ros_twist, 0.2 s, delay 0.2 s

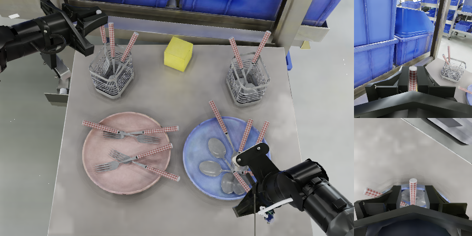R 203 -192 73, 15 9 -98, -50 86 0, 36. L 514 153 272, 61 -74 -27, -76 -65 6, 11. Camera -2 8 860, 44 -3 -90, 1 -100 3

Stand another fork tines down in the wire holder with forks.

right_twist: {linear: {x: 0.001, y: 0.001, z: -0.027}, angular: {x: 0.00, y: 0.00, z: 0.00}}
right_gripper: {position: 0.036}
left_twist: {linear: {x: -0.014, y: -0.006, z: -0.109}, angular: {x: 0.01, y: -0.02, z: 0.01}}
left_gripper: {position: 0.000}
